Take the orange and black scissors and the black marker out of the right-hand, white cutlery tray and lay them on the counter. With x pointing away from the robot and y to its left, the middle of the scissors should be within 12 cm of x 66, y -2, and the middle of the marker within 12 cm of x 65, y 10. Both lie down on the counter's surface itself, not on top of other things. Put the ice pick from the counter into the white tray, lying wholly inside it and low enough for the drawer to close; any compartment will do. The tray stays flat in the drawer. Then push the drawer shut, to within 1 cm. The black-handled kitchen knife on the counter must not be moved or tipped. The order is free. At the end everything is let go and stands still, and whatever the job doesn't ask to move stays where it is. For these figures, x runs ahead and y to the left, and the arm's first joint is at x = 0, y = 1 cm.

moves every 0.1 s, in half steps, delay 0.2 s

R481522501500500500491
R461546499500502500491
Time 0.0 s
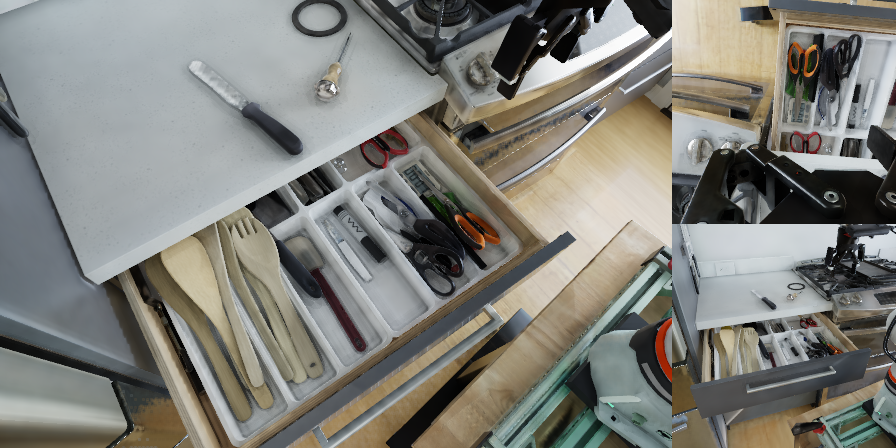C563 R561593345501600500421501439090e634511253

R442566498500504500493
R449556497
R445558496499504502491
R440558499499504502491
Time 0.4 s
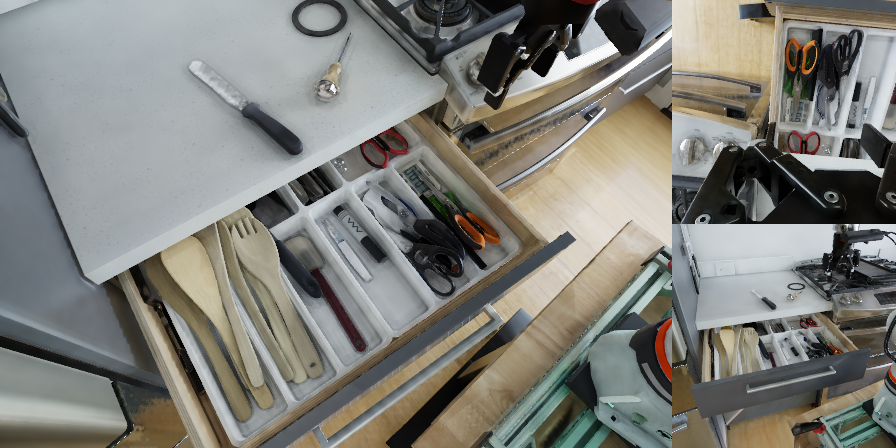C563 R557598345502600500421502439081e632510255

R432566497499506504490
R447550495
R445554496498506501490
R440556497499506502490
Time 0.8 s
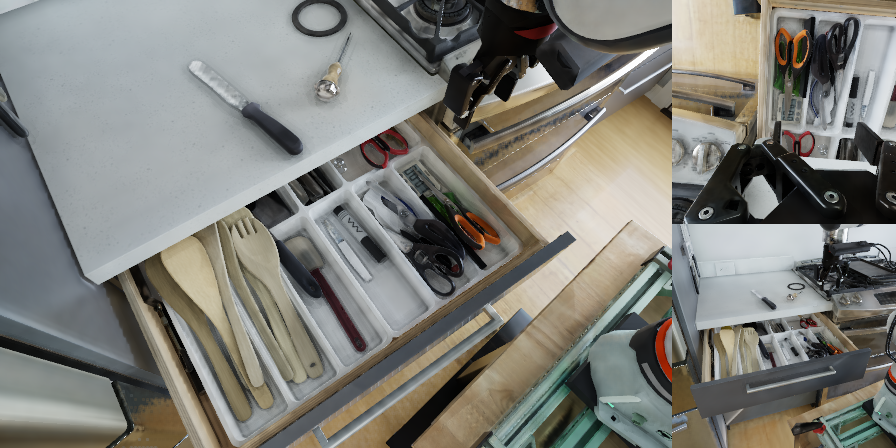C563 R548608345502600500420502440072e626508261

R432564497499506504491
R445550496
R443554496498504501491
R440556499499506502491
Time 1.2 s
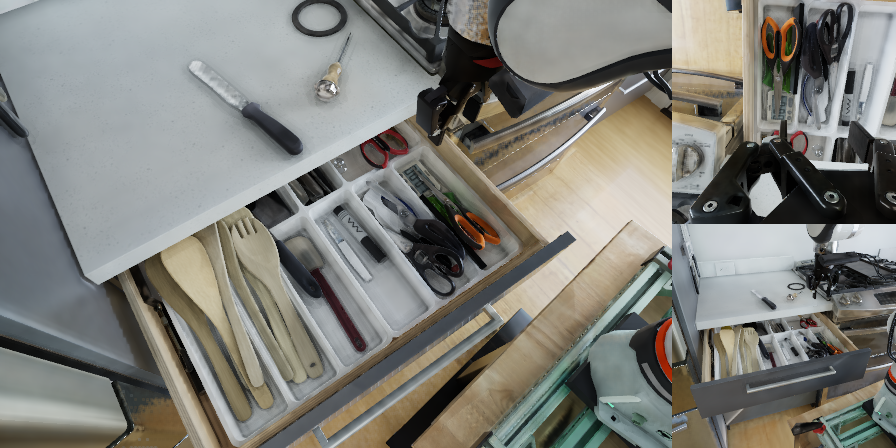C563 R541617345502600501419502441062e621507267

R430564498499506504491
R442546500
R439550501498504501491
R432552503498506501491
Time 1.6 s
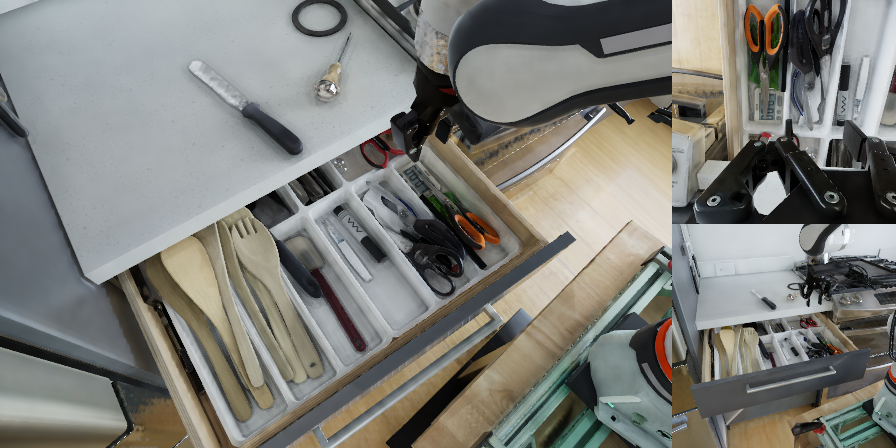C563 R535626344501600501419501442052e614507273

R424562503499506502493
R439548503
R438554505500504500490
R437556509500504500490
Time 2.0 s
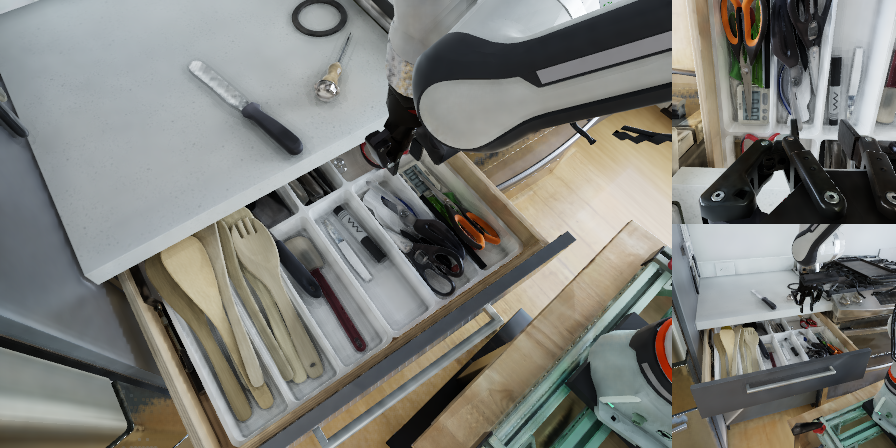C563 R527634343500600500417500444043e607508280

R430564511502504501493
R445548511
R445558509502502499494
R447564511502502499494
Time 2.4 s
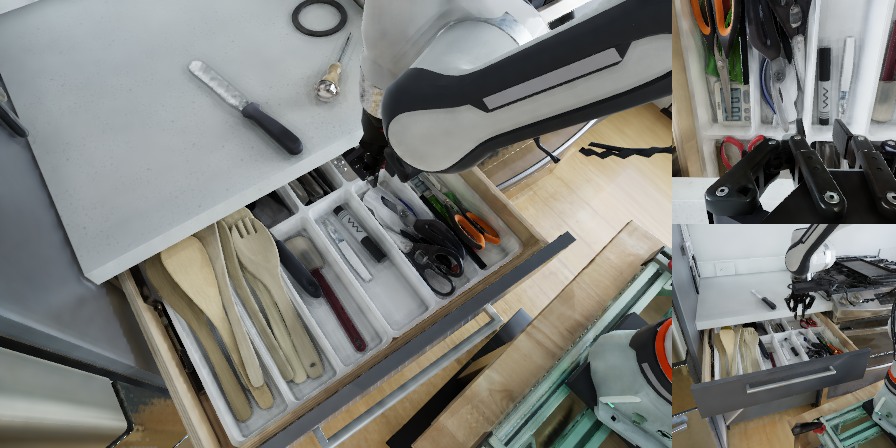C563 R519643343500600499417499445033e600510287

R445568511502502499494
R452558509
R458554508
R464546510
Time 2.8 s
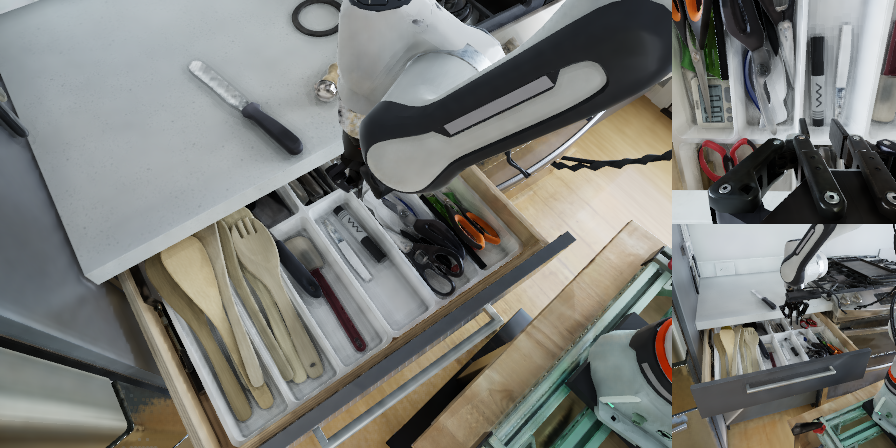C563 R514652343500600499416500445027e593514294

R469540512
R474534511
R478528510
R480524511
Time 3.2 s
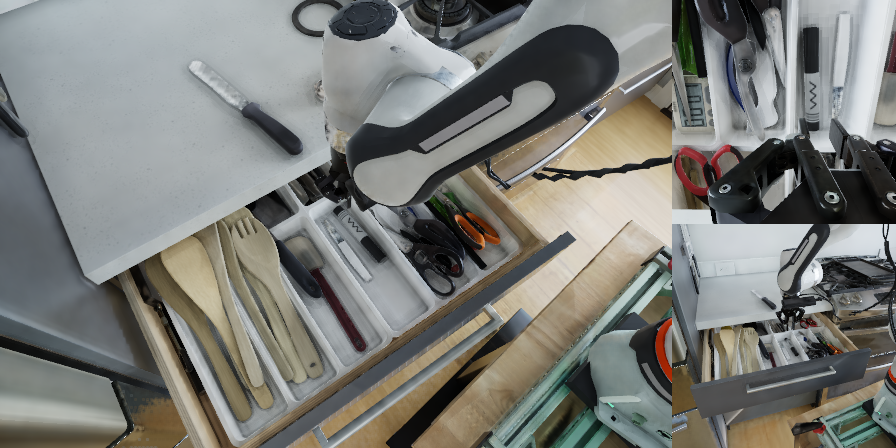C563 R511659343500600499416500445027e587517299

R482520511
R482518511
R484516512
R484516512
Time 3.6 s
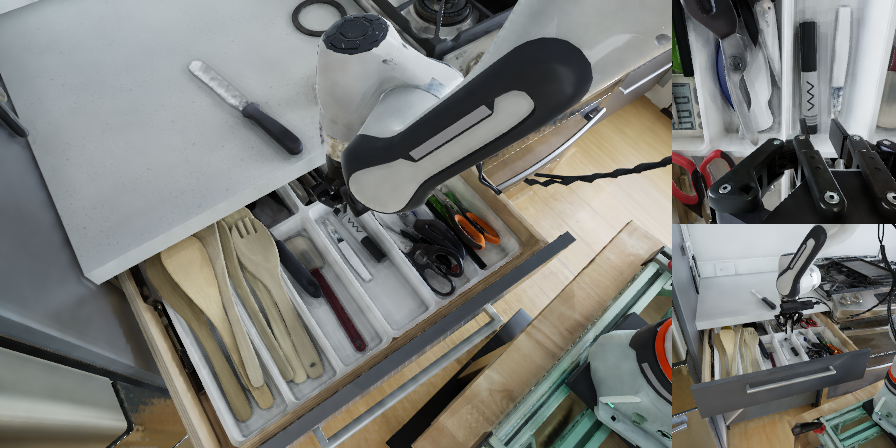C563 R509663343500600498416499445027e585519301

R486512513
R488506511
R490502512
R492500512
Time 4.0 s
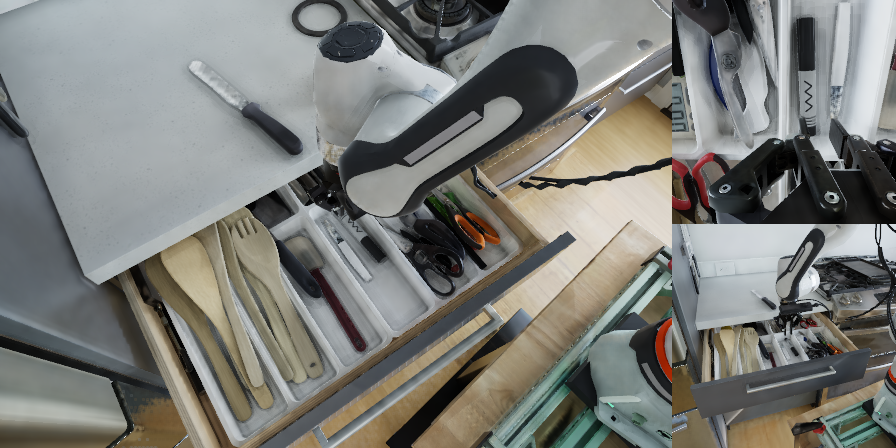C563 R508665343500600498416499445027e584520302

R492498512
R492498512
R493498508
R494500505
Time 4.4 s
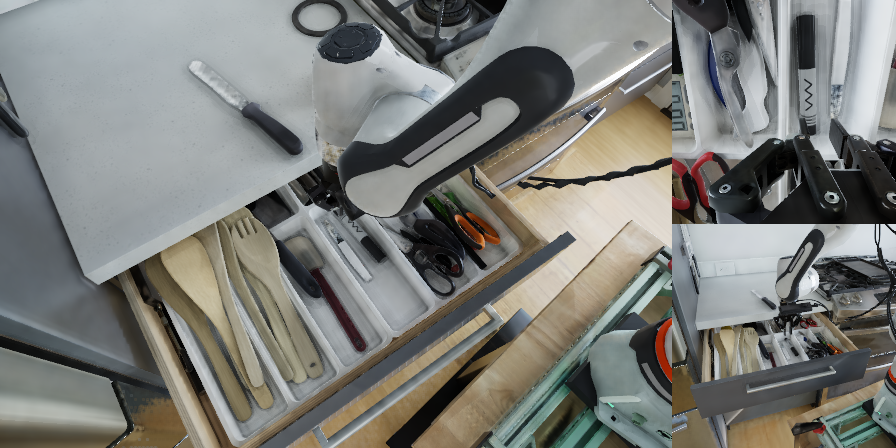C563 R508665344500600499416500446027e583521302

hold
hold
hold
hold
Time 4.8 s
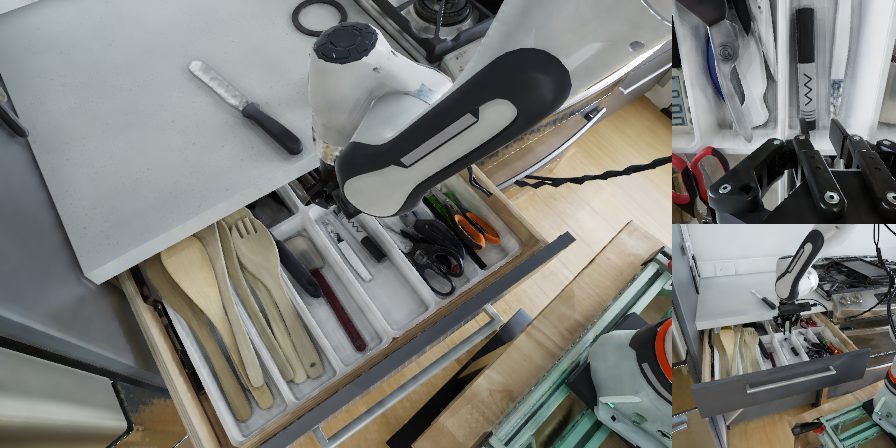C563 R507665345500600500416500446027e582521303

hold
R500504500
R499510502
R499514502
R497518503
R497520503
R498518501
R498518501
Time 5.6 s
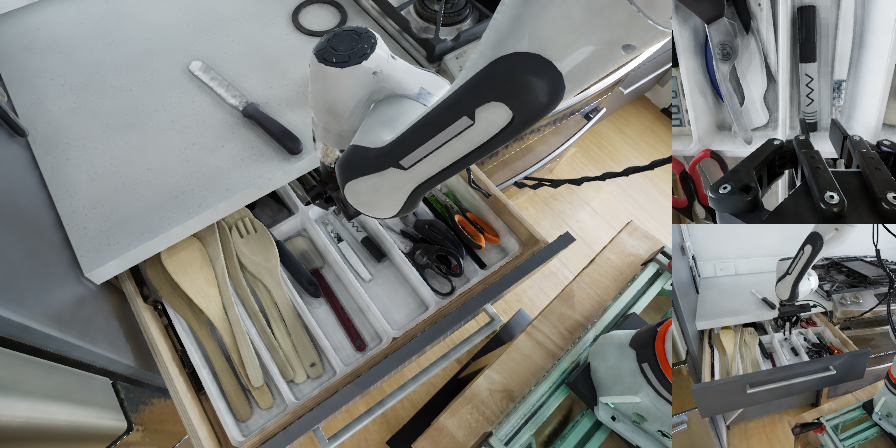C563 R507667345500600500416500446027e582522304

R498518501
R498516501
R498516499
R498518499
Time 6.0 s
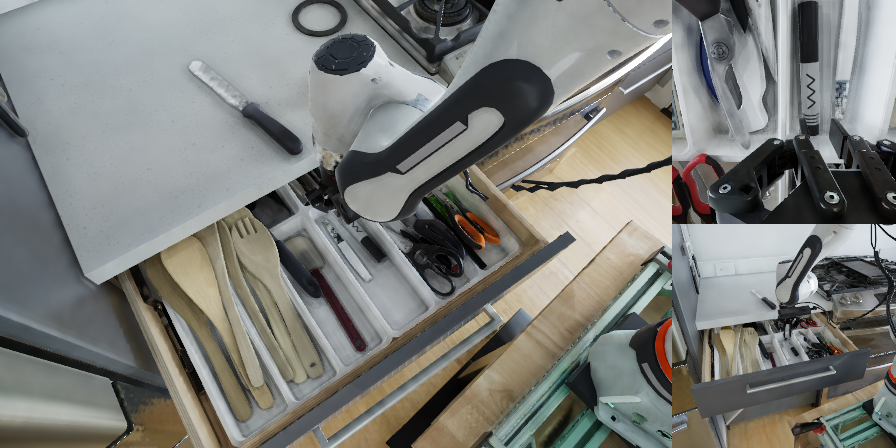C563 R507670345501600500416500446027e580523305

R498516499
R498516501
R498518501
R498516501
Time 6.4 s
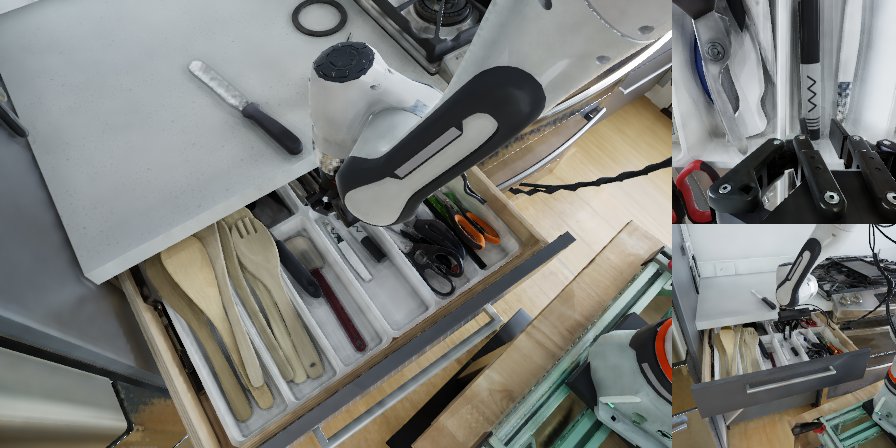C563 R507672345501600500416500446027e579525306

R498516499
R498518499
R500516500
R499516502
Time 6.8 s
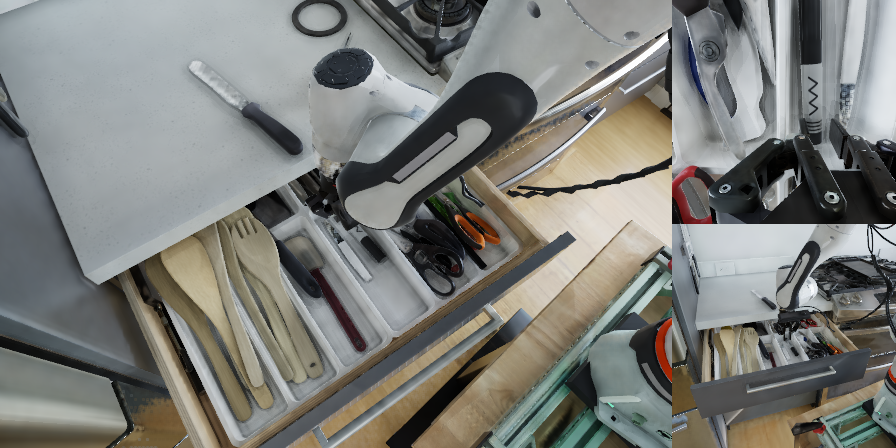C563 R507675345501600500416500446027e578526307

R499518502
R498516501
R498514499
R498512499
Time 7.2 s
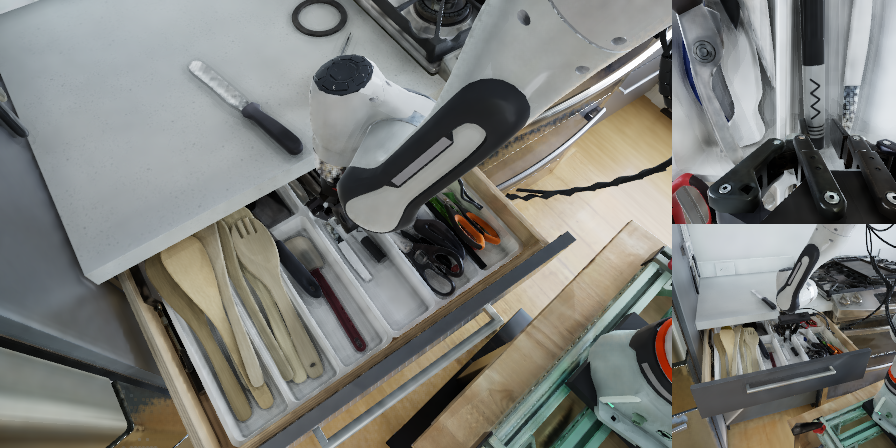C563 R507677345501600500416500446027e576527308

R498508499
R499504502
R501504502
R501504502
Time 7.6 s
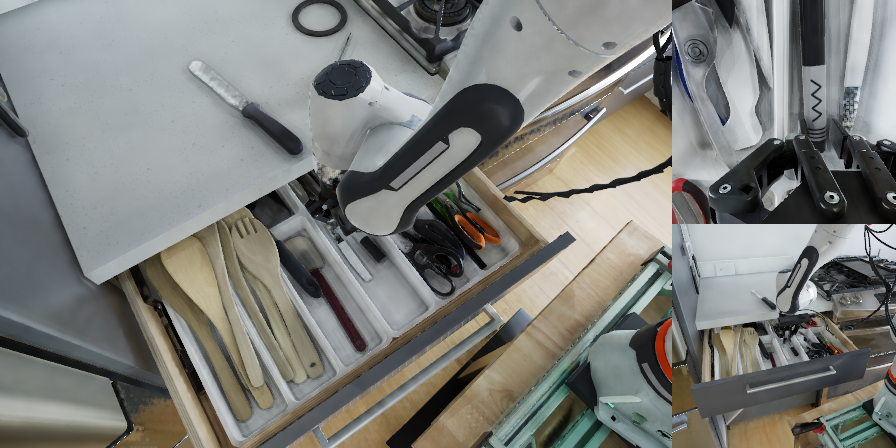C563 R506678345500600500416500446027e576528308

R504504501
R504504501
R504504501
R504504501
R504502501
R504502501
R504502501500502500473
R504502501500502500473
R502502501500500500477
R501500496500500500482
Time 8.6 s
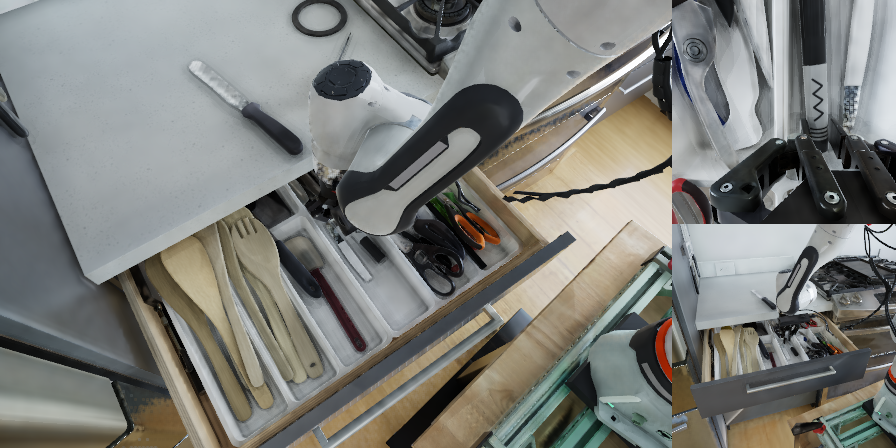C563 R507678346500600500416500446019e576528308

R501500496500500500482
R501500496500500500482
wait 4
R501478496
R499454496
R499428496
R499402496
R502366492
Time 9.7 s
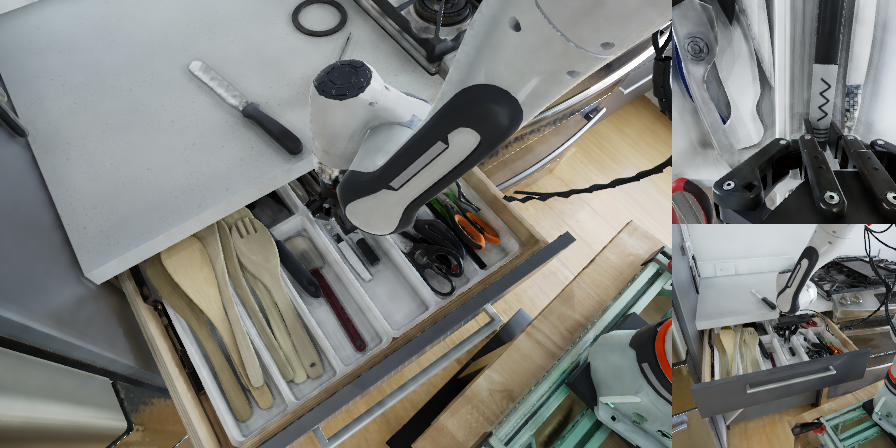C563 R506677346500600501416500446019e577527307

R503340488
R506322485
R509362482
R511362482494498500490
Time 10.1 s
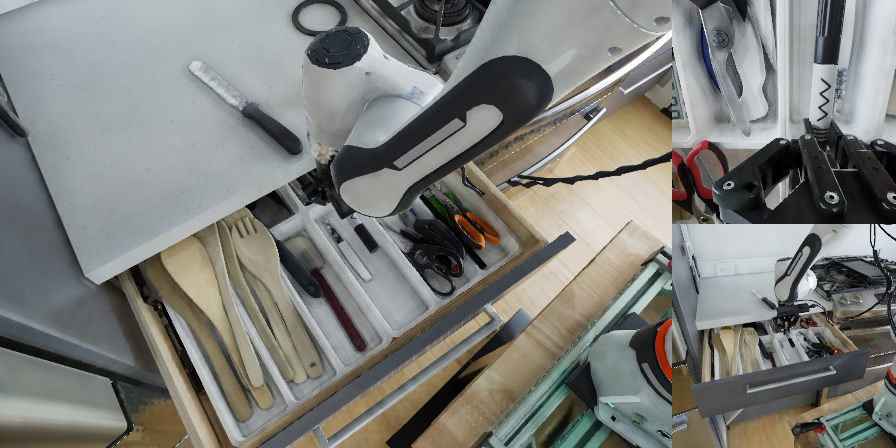C563 R505661347501600502415502447018e582521302

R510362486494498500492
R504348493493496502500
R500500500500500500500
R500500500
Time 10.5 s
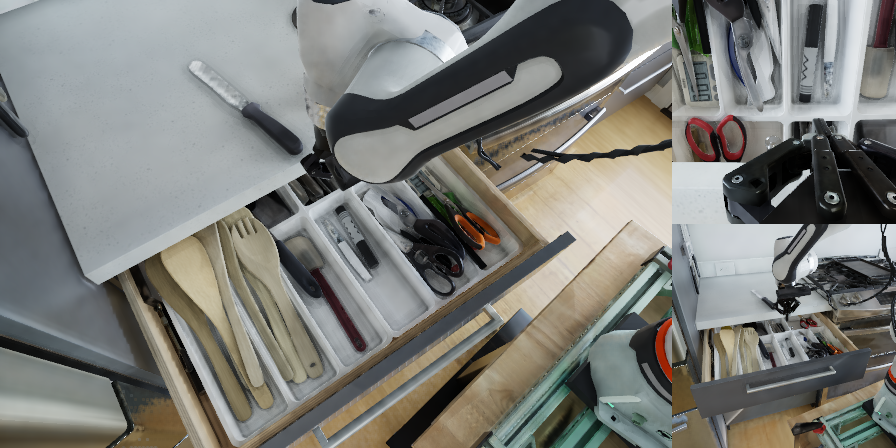C563 R506643348501600503415503448000e589515295

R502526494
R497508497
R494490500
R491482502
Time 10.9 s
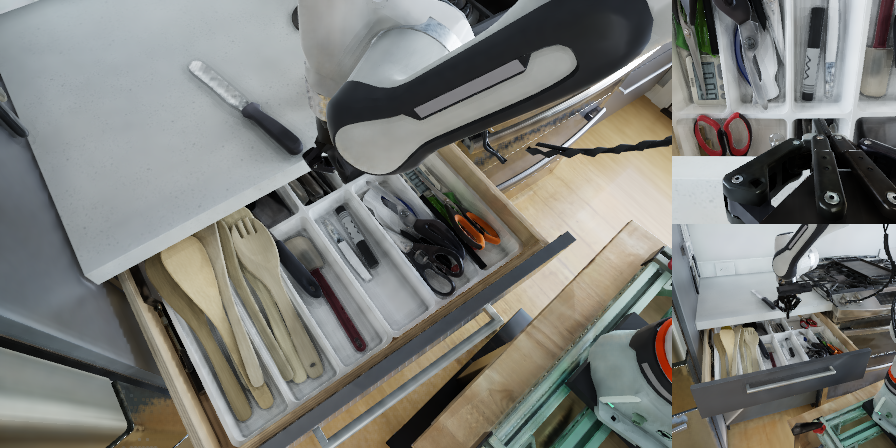C563 R507646348502600502415503448000e591515295

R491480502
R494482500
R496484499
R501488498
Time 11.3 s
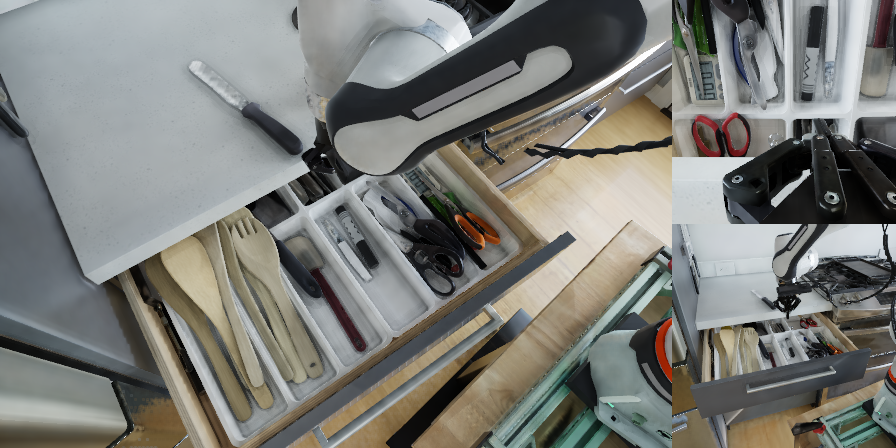C563 R506645348501600503415503448000e590515295

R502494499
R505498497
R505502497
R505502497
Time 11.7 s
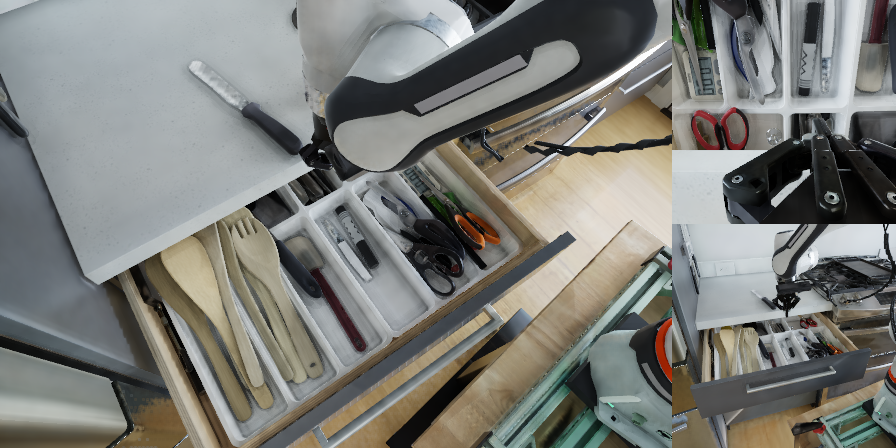C563 R505643348500600503415502448000e591514294

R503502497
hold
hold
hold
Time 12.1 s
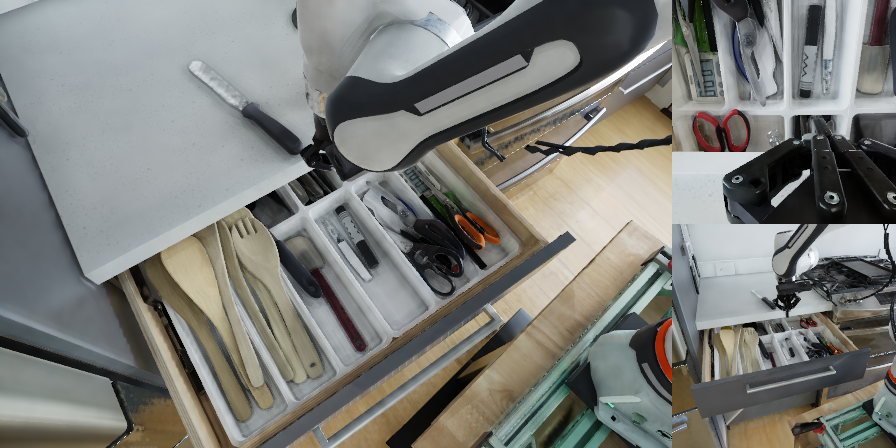C563 R506643348501600503415503448000e591514294

hold
R512504472498498501527
R523508444494496505527
R526508439493496504524
R521534450494498505514
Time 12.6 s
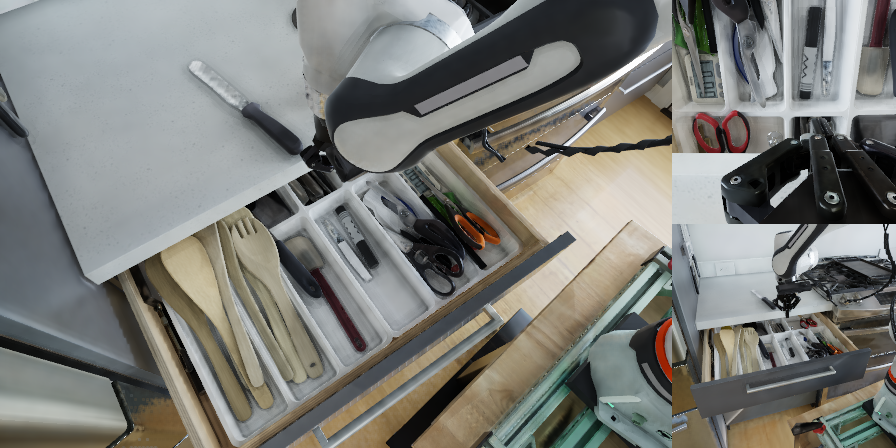C563 R507644346502600502415503447013e591514294

R513552468498498508500
R506568481498500508500
R501556488498500506500
R495554494
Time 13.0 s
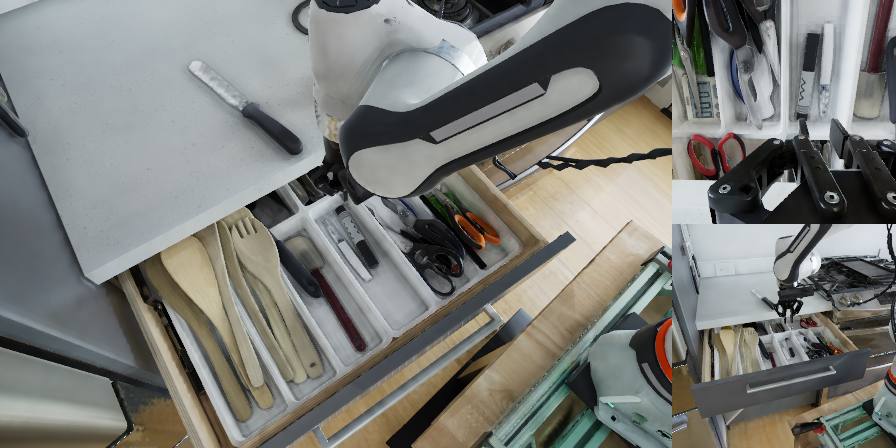C563 R510649340502600501416502446028e592514293

R492550500
R491548502
R493546504
R494540507
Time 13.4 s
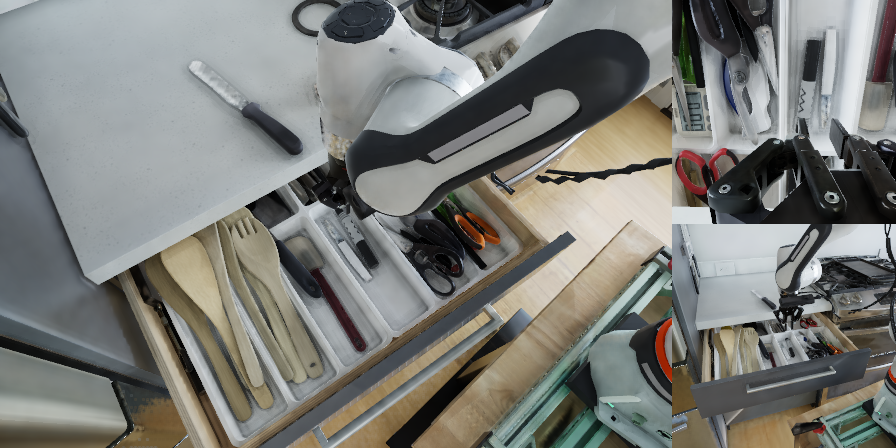C563 R511655338501600499416500445028e590515295

R494536507
R493532508
R493532508
R493532508
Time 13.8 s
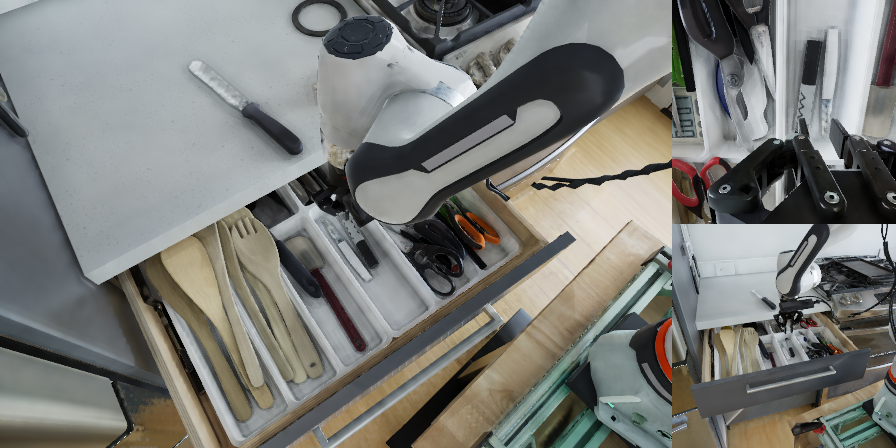C563 R510659338501600498417500445028e588517297

R494526507
R494520507
R494516507
R493512508503504503500
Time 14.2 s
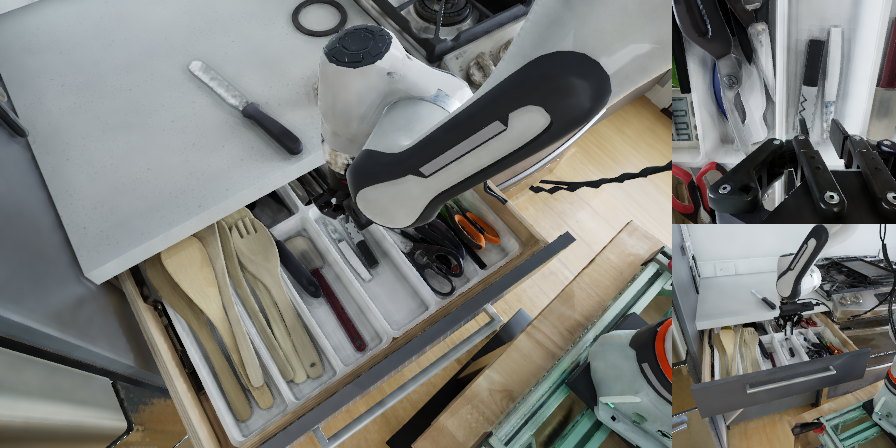C563 R511662338501600498417500445028e586517298

R493512508503504503500
R496510505
R498508501
R498504499
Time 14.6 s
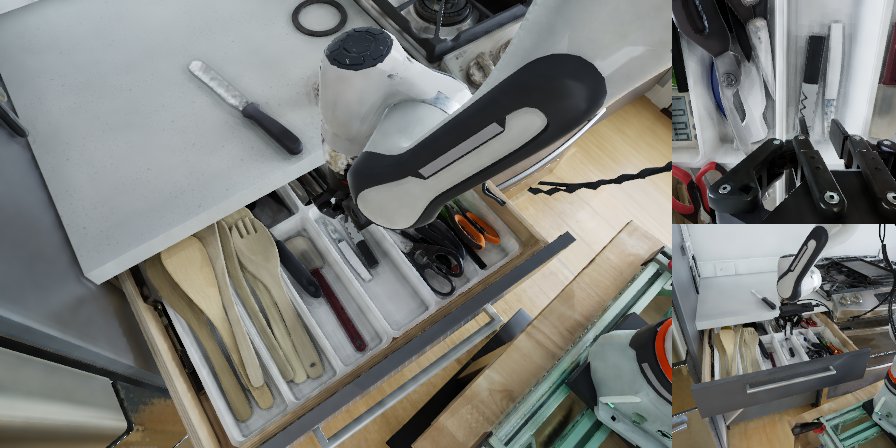C563 R510663339500600499416500446028e586518299

hold
hold
hold
hold
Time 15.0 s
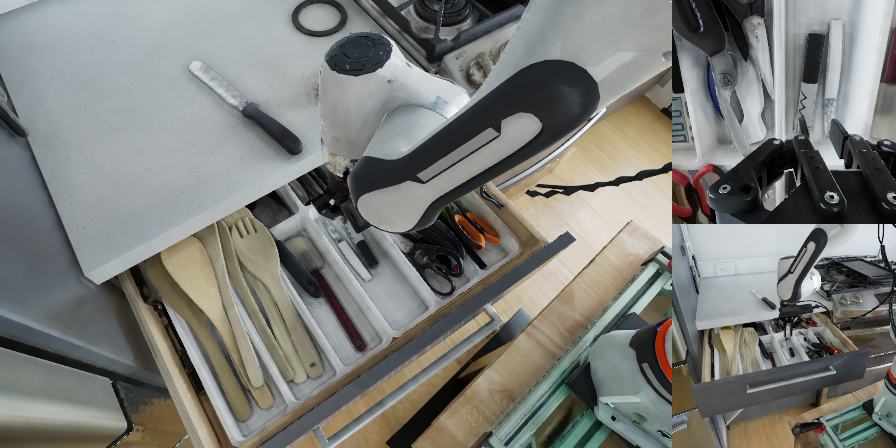C563 R510664339500600500416499446028e585518299

R502504501
R504510501
R504512499
R506516500
R507520498
R505518497
R502520499
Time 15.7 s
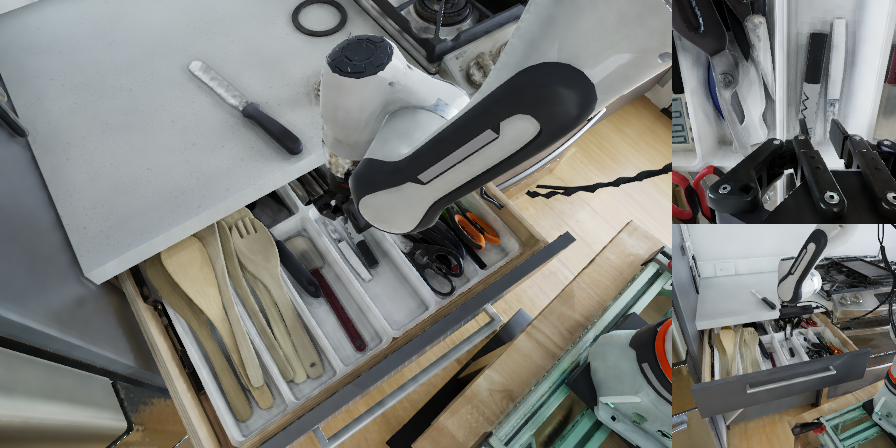C563 R510665339500600500416500446028e584519300

R502520499
R501518498
R501520498
R501520498
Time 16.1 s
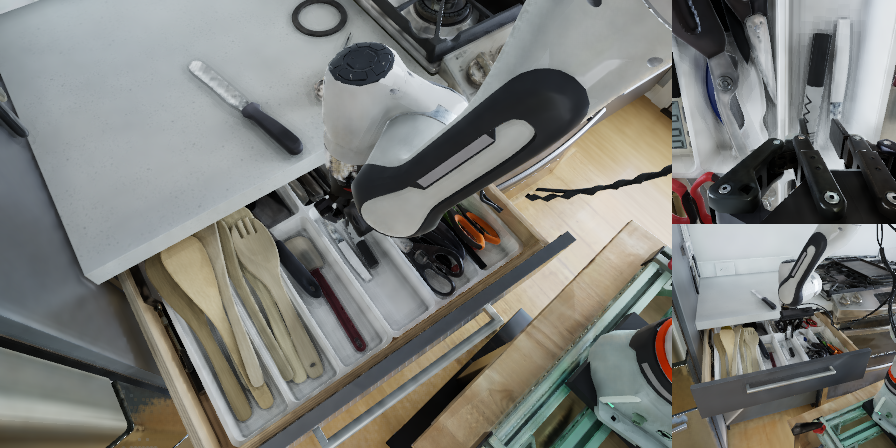C563 R511668339500600500416500446028e583520301

R501518498
R500518500
R500520500
R500518500
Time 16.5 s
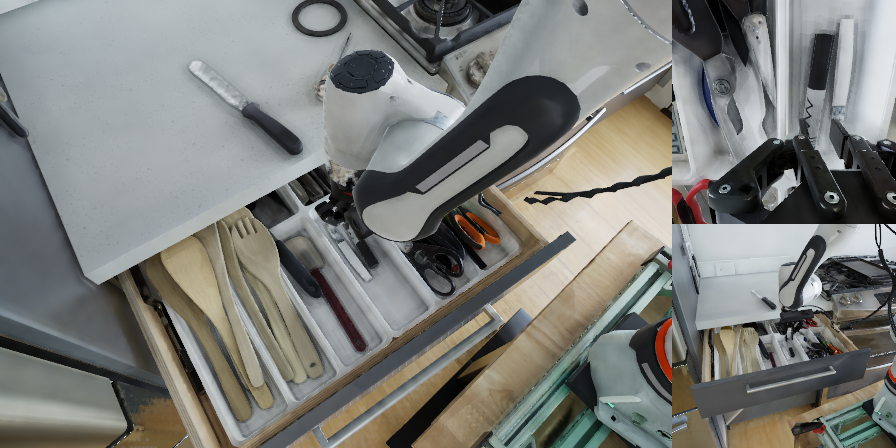C563 R511670339500600500416500446028e582521302

R498520499
R498520499
R498518501
R498518501
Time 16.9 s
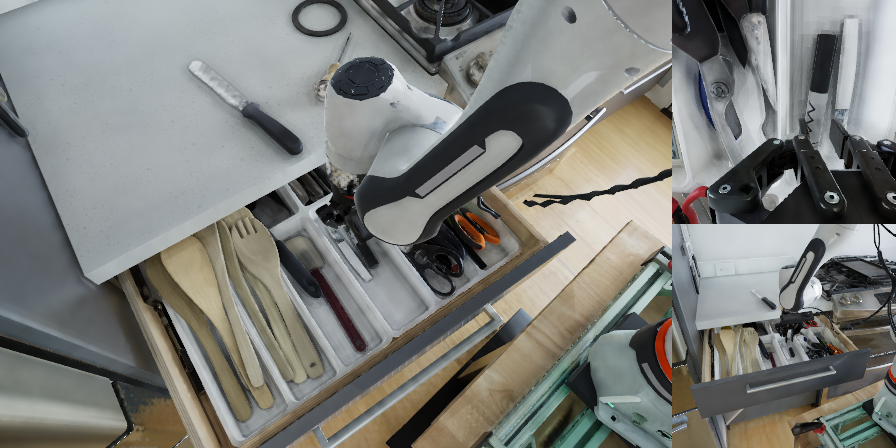C563 R511672339500600500416500446028e581522303

R496520501
R495518503
R495520503
R495520503
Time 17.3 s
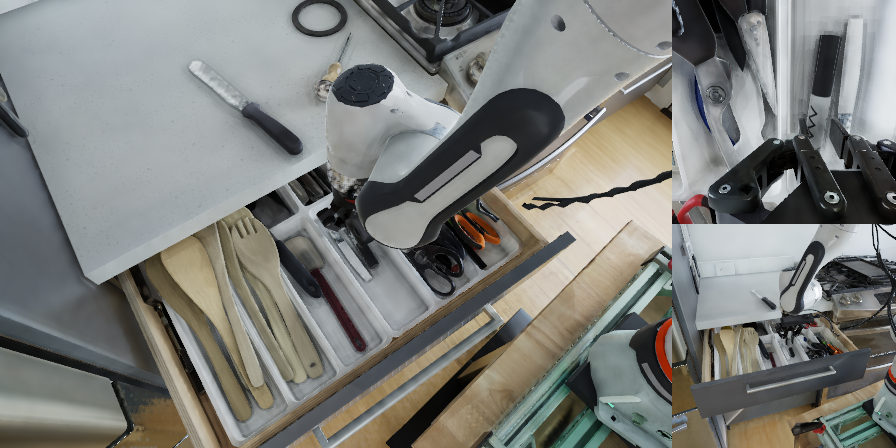C563 R511675339500600500416500446028e580523304

R495518503
R493516504
R493514504
R493510504
